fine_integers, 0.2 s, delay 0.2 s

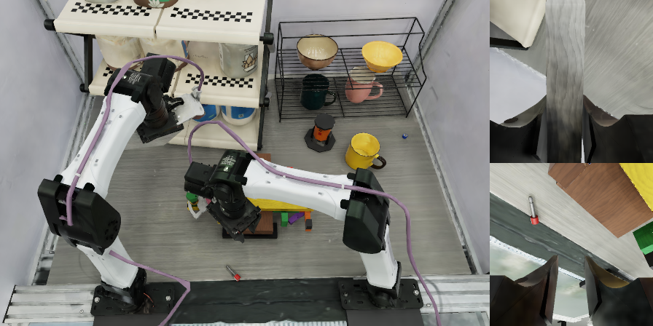R 124 26 135, 6 1 -100, 66 -75 3, 28. L 351 259 236, 37 7 -93, -85 -37 -36, 28. Camera -193 21 953, 53 0 -85, -2 -100 -1
12365,2638,13530,29226,11141,853,2833,35113,25881,23643,-23696,15839,-3957,2784

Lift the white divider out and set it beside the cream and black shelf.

6747,7159,6793,25369,16235,-3032,2850,31329,41352,22881,-21243,13697,3123,0
